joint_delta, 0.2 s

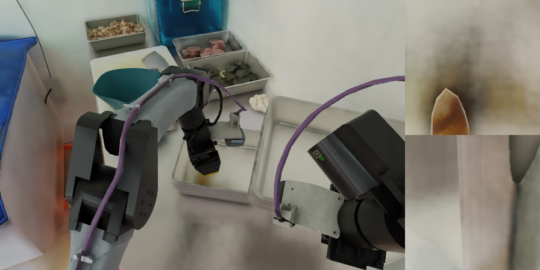R joints 35 65 67 -72 18 -42, 216 -139 212, 44 -6 -90, 86 -26 44, 12. L joints -18 139 124 -70 16 62, 457 40 61, 1 -28 -96, -98 -17 4, 56. Camera 20 52 595, 70 1 -71, 1 -100 0

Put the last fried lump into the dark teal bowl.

R500500500500500500488 L498516481542471491495
